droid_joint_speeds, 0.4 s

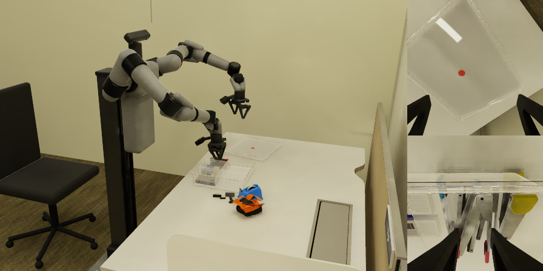R joints -54 6 -87 -85 -47 -8 -67, 346 131 49, 12 1 -99, -2 100 1, 33. L joints -18 97 -19 -110 -16 -41 -64, 362 413 196, 0 0 -100, -71 70 0, 89. Camera 943 -1638 850, -34 88 -34, 93 36 0

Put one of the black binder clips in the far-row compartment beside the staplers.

[-0.14, 0.09, 0.05, -0.20, 0.13, 0.02, -0.10, 0.49, 0.00, 0.00, 0.00, 0.00, 0.00, 0.00, 0.00, 0.01]
